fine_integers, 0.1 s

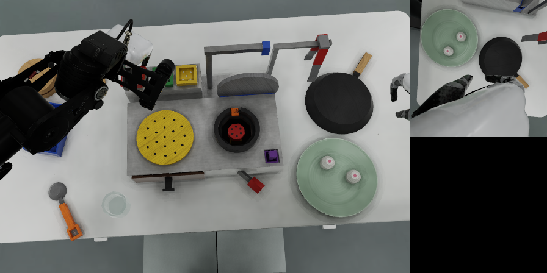R 393 -346 215, 6 18 -98, 98 15 9, 20, tips -1 127 192, 0 168 211, -15 120 159, -37 126 154, -58 132 150. L 508 136 175, -9 5 -99, 92 -38 -10, 46, tips 5 97 200, 6 176 212, 18 115 159, 40 119 155, 62 123 151. Camera 150 -4 866, 30 1 -95, -5 -100 -3
39292,-34550,21506,-19763,-23274,-2744,1982,-67,12697,19195,-35,16820,21092,-1545,12035,15933,-3700,12611,15430,-5845,13218,15034,50753,13560,17507,-25380,-16860,641,4631,492,9714,19959,632,17560,21229,1827,11466,15919,4046,11934,15521,6228,12307,15101

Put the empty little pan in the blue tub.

39289,-34552,21501,-19757,-23270,-2747,2595,-67,12742,19177,-43,16764,21089,-1545,12035,15932,-3700,12611,15430,-5844,13218,15030,48879,19568,17401,-25748,-16601,1104,0,490,9704,19958,632,17562,21229,1827,11466,15919,4046,11934,15521,6228,12307,15101
